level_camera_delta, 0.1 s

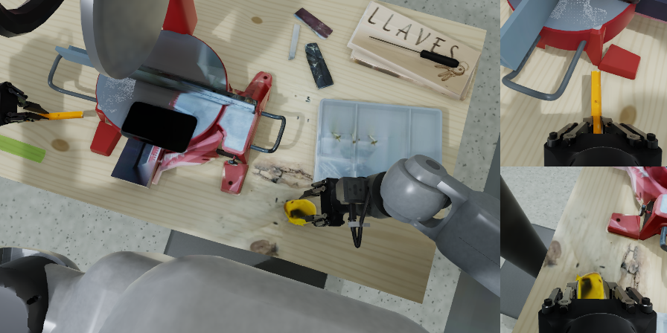R 112 934 99, -45 89 -1, -3 0 100, 40. L -467 970 314, 45 89 3, 7 0 -100, 13. Camera 1020, 0 98 20, 100 0 0

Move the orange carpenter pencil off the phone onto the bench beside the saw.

R500500500500500500499 L499514499500500500487
